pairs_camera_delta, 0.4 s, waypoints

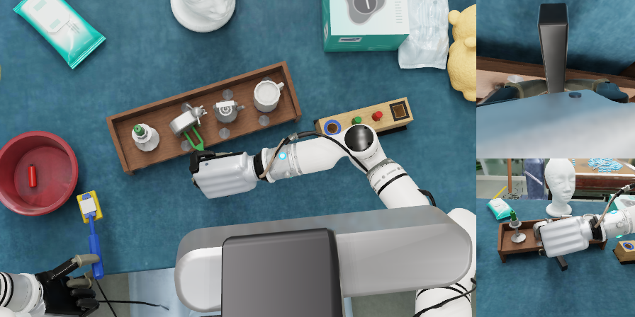R -57 4 1035, -30 -37 88, -85 52 -8, 17, tips -6 78 129, -6 121 135, -13 89 82, -31 89 77, -50 95 73. L -248 183 932, 74 -55 38, 2 59 81, 17, tips -6 73 128, -5 116 135, 6 83 82, 24 84 76, 43 90 74. Camera 1111, 0 -15 -99

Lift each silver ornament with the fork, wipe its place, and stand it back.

R: position x=-6 y=-8 z=+0 grip=-17 thumb thumb_x=+0 thumb_y=-1 thumb_z=+0 index index_x=+0 index_y=+1 index_z=+0 | L: position x=+0 y=+0 z=+0 rotation rx=+0.6 ry=+0.3 rz=-0.4 grip=-17 thumb thumb_x=+0 thumb_y=-1 thumb_z=+0 index index_x=+0 index_y=-1 index_z=+0 ring ring_x=+0 ring_y=+0 ring_z=+0
